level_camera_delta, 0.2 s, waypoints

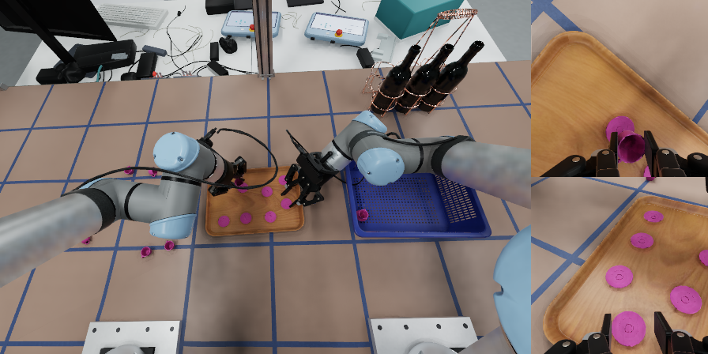R 42 661 219, -63 68 -38, -52 0 85, 43. L -117 637 271, 22 96 20, 71 -29 64, 28. Camera 697, -4 91 41, 100 5 0

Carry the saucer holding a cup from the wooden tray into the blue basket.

R499500500499500500501 L600500450500511500490
